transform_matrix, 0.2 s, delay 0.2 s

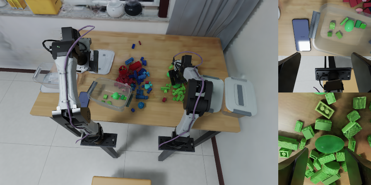R 401 -248 55, 44 12 -89, 30 -95 3, 62. L 281 270 310, 50 -2 -87, -2 -100 1, 86. Camera -197 -21 930, 50 3 -87, 6 -100 0
right matrix: 0.846 0.302 0.440 0.401 0.280 -0.953 0.116 -0.248 0.454 0.026 -0.890 0.055; gripper: 0.062
left matrix: 0.868 -0.015 0.497 0.281 -0.007 -1.000 -0.018 0.270 0.497 0.012 -0.868 0.310; gripper: 0.086

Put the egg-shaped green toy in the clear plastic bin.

right matrix: 0.881 0.289 0.374 0.400 0.265 -0.957 0.114 -0.255 0.391 -0.002 -0.920 0.024
left gripper: 0.087
